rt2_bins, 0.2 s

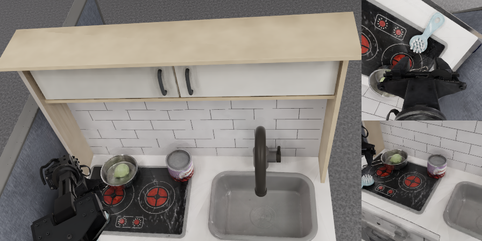R 246 177 79, 4 4 -100, -50 87 1, 42. Camera -187 -239 902, 62 21 -75, 14 -98 -16

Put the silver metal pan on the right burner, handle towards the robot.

0 140 130 123 129 131 59 48
